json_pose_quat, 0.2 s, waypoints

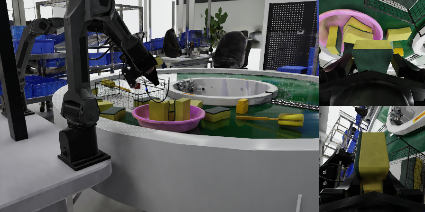R 388 -112 201, 65 74 -18, 27 -44 -85, 28. L 391 -82 198, 32 -59 -74, 92 39 9, 72. Camera -315 -960 327, 65 72 -25, 74 -67 0
{"right": {"position": [0.388, -0.112, 0.201], "rotation": [0.521, -0.763, 0.080, -0.375], "gripper": 0.028}, "left": {"position": [0.391, -0.082, 0.198], "rotation": [0.319, 0.529, 0.770, -0.161], "gripper": 0.072}}

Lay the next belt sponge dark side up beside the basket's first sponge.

{"right": {"position": [0.388, -0.112, 0.202], "rotation": [0.521, -0.762, 0.078, -0.376], "gripper": 0.015}, "left": {"position": [0.391, -0.082, 0.199], "rotation": [0.322, 0.529, 0.769, -0.162], "gripper": 0.036}}
